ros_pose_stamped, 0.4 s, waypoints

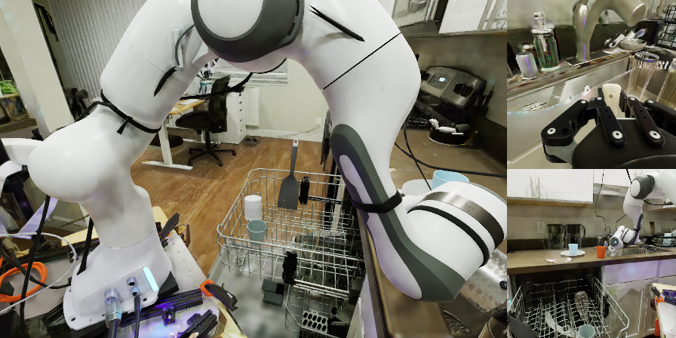R 407 -683 46, 0 -97 -24, -100 0 0, 27. Camera -24 -490 410, 52 72 -46, 81 -59 0
pose: {position: {x: 0.4067, y: -0.6832, z: 0.0464}, orientation: {x: 0.556, y: -0.555, z: 0.436, w: 0.438}}
gripper: {position: 0.0270}

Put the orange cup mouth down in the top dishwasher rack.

pose: {position: {x: 0.4067, y: -0.6795, z: 0.0481}, orientation: {x: 0.559, y: -0.556, z: 0.433, w: 0.437}}
gripper: {position: 0.0499}
